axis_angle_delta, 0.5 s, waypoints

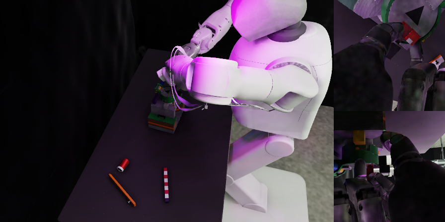R 380 -99 182, 18 46 -87, -74 -52 -43, 37, tips -51 -70 201, -48 -116 200, -28 -77 98, -6 -78 91, 12 -85 82. L 399 16 201, 49 -7 -87, -16 -99 0, 19, tips -45 83 194, -44 108 193, -26 79 99, -6 81 93, 13 87 83. Camera 227 890 994, 16 -67 -72, -97 -22 0

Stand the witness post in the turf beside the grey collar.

right position: 0.0 0.0 0.0; rotation: 0.89 0.45 0.02 0.1; gripper: 4.0; thumb: 0.0 -0.1 0.0; index: 0.0 0.1 0.0
left position: -0.8 0.1 2.5; rotation: 0.16 -0.85 -0.50 0.1; gripper: 2.1; thumb: 0.0 0.0 0.0; index: 0.0 -0.1 0.0
